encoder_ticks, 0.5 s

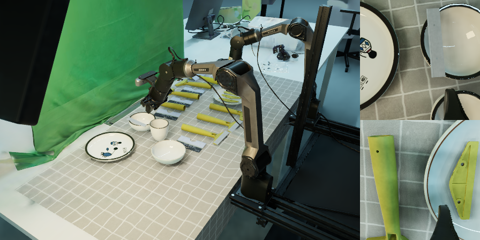R joints 12 102 -72 1 56 3, 336 -207 86, 4 8 -100, 13 -99 -8, 44. L joints -7 103 -82 0 43 1, 458 237 138, 49 -8 -87, -15 -99 0, 28. Camera -250 1087 746, 48 -71 -52, -83 -56 0
2181,3210,1232,2058,2685,2081,44,1966,3218,1115,2052,2536,2063,28

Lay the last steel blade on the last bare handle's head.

2181,3210,1232,2058,2685,2081,44,1973,3237,1070,2083,2559,2006,27
